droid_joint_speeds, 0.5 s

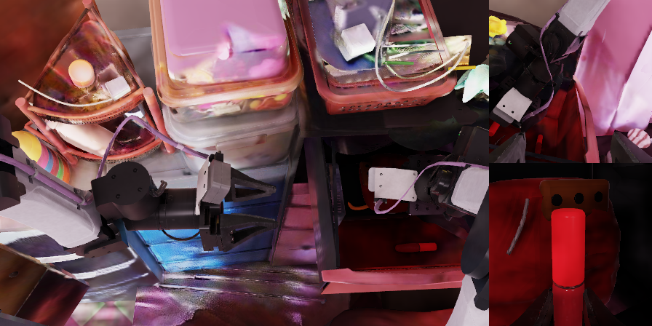R joints -1 134 69 0 -20 -113, 459 -341 125, 43 29 -86, 83 25 50, 15. L joints -49 128 49 81 17 -13, 258 -121 332, 30 -95 3, -93 -29 22, 50. Camera 40 -154 941, 40 12 -91, 29 -96 0

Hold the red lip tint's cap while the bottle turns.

[0.00, 0.07, 0.01, 0.07, 0.00, 0.00, 1.00, 0.00, 0.00, 0.00, 0.00, 0.00, 0.00, 0.44]
